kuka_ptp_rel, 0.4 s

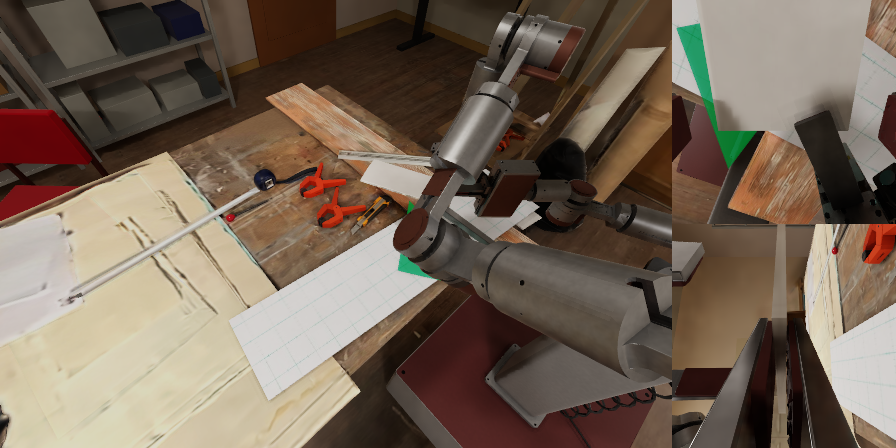R joints 94 -95 -112 -83 89 27 -3, 437 42 179, 65 76 0, 0 0 -100, 4. L joints -137 -103 150 -91 -40 121 -103, 450 72 223, 0 0 -100, 43 -90 0, 84. Camera 222 595 725, 46 -39 -79, -64 -76 0

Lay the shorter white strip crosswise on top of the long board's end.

R: PTP_REL {A1 0.78, A2 1.15, A3 -1.68, A4 -0.13, A5 0.74, A6 -1.56, A7 0.95}
R: GRIP(0.0)
L: PTP_REL {A1 -0.37, A2 -0.19, A3 -0.28, A4 -0.09, A5 -0.30, A6 0.45, A7 -0.16}
